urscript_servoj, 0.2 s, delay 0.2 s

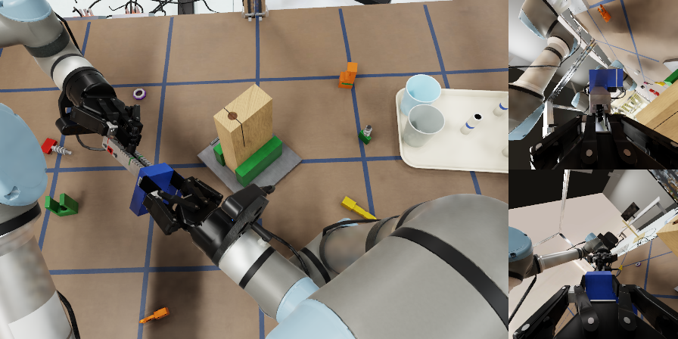R joints 126 -48 122 -258 -77 46, 420 157 238, 67 74 6, 55 -45 -71, 55. L joints -78 -140 -61 -165 61 -40, 494 209 246, -76 -65 8, 44 -60 -67, 17. Camera 170 -22 809, 41 3 -91, -2 -100 -4
servoj([2.1907, -0.8375, 2.1304, -4.4986, -1.3452, 0.7973]) # right
rq_move(96) # right
servoj([-1.3584, -2.4386, -1.0596, -2.8749, 1.0655, -0.6921]) # left
rq_move(207) # left

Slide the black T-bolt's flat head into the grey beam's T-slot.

rq_move(216) # right
servoj([-1.3621, -2.4283, -1.0776, -2.8680, 1.0614, -0.6915]) # left
rq_move(255) # left
